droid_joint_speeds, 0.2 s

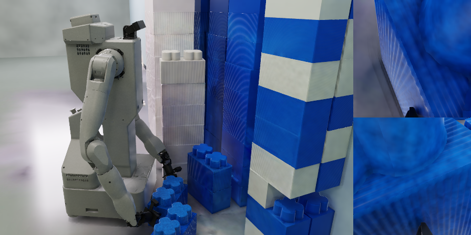R joints 6 -32 42 43 -32 43 37, 283 -265 110, 54 74 -40, 77 -63 -13, 0. L joints -10 16 -32 -66 7 7 15, 346 47 114, 45 -52 -72, -63 -76 15, 0. Camera 532 -1753 1268, -9 93 -34, 100 10 0

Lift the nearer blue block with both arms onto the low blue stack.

[0.07, -0.09, -0.01, 0.21, 0.02, -0.12, -0.10, 1.00, -0.07, 0.00, 0.04, -0.15, -0.01, 0.12, -0.10, 1.00]
